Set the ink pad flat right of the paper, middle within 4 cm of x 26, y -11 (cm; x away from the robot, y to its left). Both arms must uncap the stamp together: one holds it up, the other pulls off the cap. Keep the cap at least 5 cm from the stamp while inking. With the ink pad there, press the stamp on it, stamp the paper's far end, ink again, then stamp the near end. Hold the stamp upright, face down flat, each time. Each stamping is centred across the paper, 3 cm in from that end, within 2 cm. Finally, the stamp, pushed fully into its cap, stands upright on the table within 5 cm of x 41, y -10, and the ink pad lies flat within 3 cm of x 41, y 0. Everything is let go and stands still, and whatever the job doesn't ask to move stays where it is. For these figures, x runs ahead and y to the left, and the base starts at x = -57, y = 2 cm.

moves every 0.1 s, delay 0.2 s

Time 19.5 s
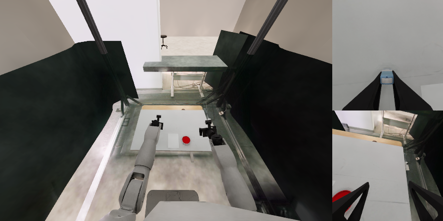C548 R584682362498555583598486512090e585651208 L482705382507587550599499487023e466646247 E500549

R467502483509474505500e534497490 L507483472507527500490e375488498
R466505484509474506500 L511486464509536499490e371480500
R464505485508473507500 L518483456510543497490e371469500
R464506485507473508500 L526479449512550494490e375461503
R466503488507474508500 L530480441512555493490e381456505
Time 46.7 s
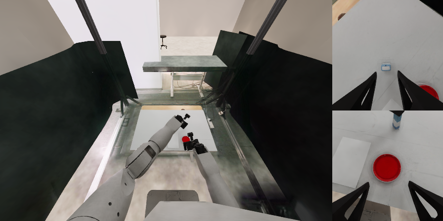C549 R552708336487582555598500522089e573649200 L545699381538586533565500424047e470627273 E500549

R493504515 L493486493
R494503515 L498496497
R495502515 L499503499
R494501515 L501503499
R494500515 L501502499
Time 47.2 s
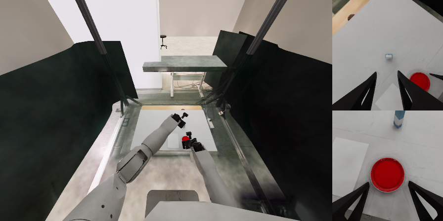C549 R550712341487582555598500522089e571649205 L539692378538586534566501425047e460630269 E500549

R494499515 Le495499503
R495499509 Le495499503
R496499504
R497500501 L496499504
R497500501
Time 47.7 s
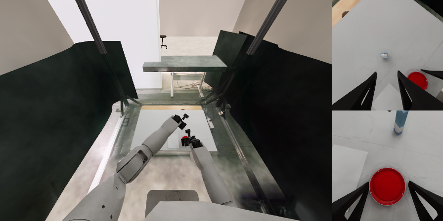C549 R549712347487582555598500522089e570649211 L541694375538587532566499425047e460630269 E500549

R497500501
R498501500
hold
hold
hold
